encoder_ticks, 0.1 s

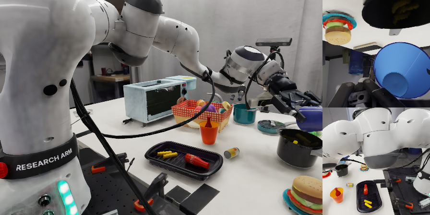R joints 30 79 -65 -76 8 109 106, 611 -316 162, -42 -76 -50, 86 -50 3, 74. Camera -70 -396 360, 66 70 -27, 71 -70 -4
2390,2942,1311,1188,2140,3292,3258,74

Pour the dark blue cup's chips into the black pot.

2377,2964,1318,1219,2135,3276,3254,35
